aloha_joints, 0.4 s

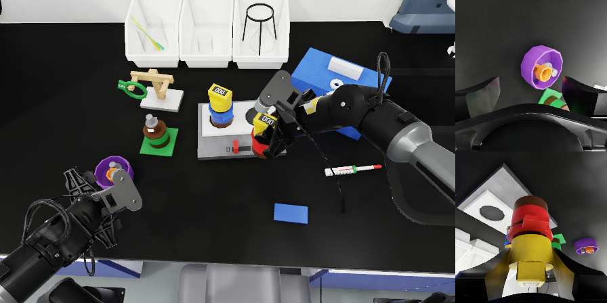R joints 27 94 -72 29 43 -48, 341 -42 164, 33 52 -78, -85 52 -1, 52. L joints -28 52 -24 38 49 12, 205 306 98, 56 22 -80, 69 42 60, 78. Camera -9 4 697, 48 6 -87, 4 -100 -4
[-0.495, 0.911, -0.419, 0.658, 0.857, 0.209, 0.91, 0.475, 1.648, -1.253, 0.512, 0.742, -0.834, 0.61]

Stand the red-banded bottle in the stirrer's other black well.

[-0.495, 0.911, -0.419, 0.658, 0.857, 0.209, 0.92, 0.409, 1.865, -1.618, 0.512, 0.856, -0.844, 0.13]
